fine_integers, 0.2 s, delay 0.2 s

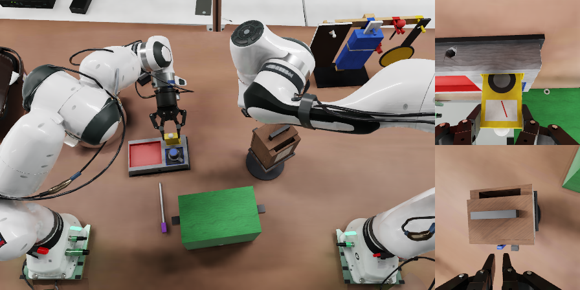R 327 -151 306, 5 -26 -96, -52 81 -25, 14. L 345 166 94, -85 -13 -51, 14 -99 2, 51. Camera -151 -7 1105, 42 0 -91, 2 -100 1
32659,-15121,30591,8530,-29685,4175,1389,34516,16640,9374,26475,1705,-15053,5089

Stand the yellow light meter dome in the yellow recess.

32403,-15884,30875,3092,-30920,3200,4785,34318,16638,9470,26475,1705,-15053,1744
